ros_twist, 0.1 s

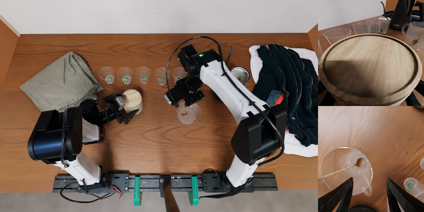R 322 -75 119, -12 15 -98, 87 49 -3, 51. L 330 153 58, 57 -79 -24, -81 -59 1, 88. Camera 60 32 786, 33 -1 -94, 0 -100 0

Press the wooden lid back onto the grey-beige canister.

right_twist: {linear: {x: 0.000, y: -0.001, z: -0.004}, angular: {x: 0.00, y: 0.00, z: 0.00}}
right_gripper: {position: 0.050}
left_twist: {linear: {x: 0.000, y: 0.000, z: 0.000}, angular: {x: 0.00, y: 0.00, z: 0.00}}
left_gripper: {position: 0.078}
